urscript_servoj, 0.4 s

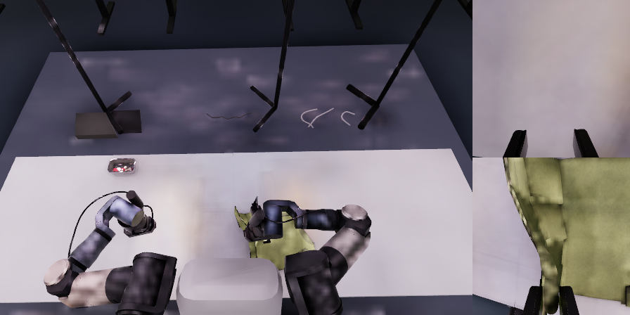R joints -62 -58 62 -133 -54 80 -13, 228 -95 150, 5 18 -98, 19 -97 -17, 12. L joints -8 71 -1 -117 64 85 48, 254 376 139, 0 0 -100, 21 -98 0, 39. Camera -122 -25 1336, 53 1 -85, -1 -100 -1
servoj([-1.0772, -1.0103, 1.0889, -2.3277, -0.9491, 1.3877, -0.2190]) # right
rq_move(190) # right
servoj([-0.1434, 1.2396, -0.0248, -2.0457, 1.1205, 1.4763, 0.8464]) # left
rq_move(36) # left

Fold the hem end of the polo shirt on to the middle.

servoj([-0.7992, -1.3446, 1.0338, -2.1163, -1.2257, 0.7973, -0.7525]) # right
rq_move(255) # right
